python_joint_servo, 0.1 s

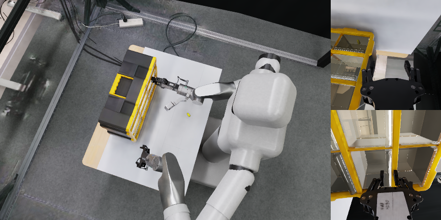R joints -15 14 -25 -99 -78 26 -18, 467 -153 194, 100 1 9, -9 0 100, 23. L joints -101 69 128 -124 52 -8 -46, 398 238 172, 50 -9 -86, -6 99 -14, 69. Camera 234 328 1438, 9 -27 -96, -95 -33 0
right.servo_j([-0.260, 0.253, -0.432, -1.728, -1.363, 0.448, -0.308])
right.gripper.move(0.023)
left.servo_j([-1.756, 1.196, 2.235, -2.170, 0.901, -0.140, -0.811])
left.gripper.move(0.069)

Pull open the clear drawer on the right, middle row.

right.servo_j([-0.257, 0.252, -0.430, -1.723, -1.360, 0.446, -0.310])
right.gripper.move(0.019)
left.gripper.move(0.070)
